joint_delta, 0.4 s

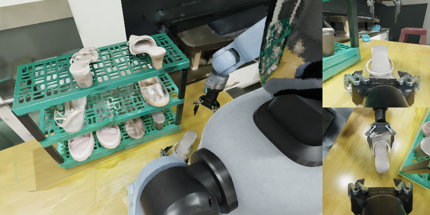R joints -118 -52 56 112 45 -7 -35, 342 -156 162, -12 25 -96, 91 41 0, 83. L joints 82 -73 -17 -94 3 -12 46, 299 -24 32, 40 -86 -31, -91 -42 0, 99. Camera -70 266 887, 59 -29 -75, -44 -90 0

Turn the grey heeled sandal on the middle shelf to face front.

R500500500500500500500501 L495510515502493503488449
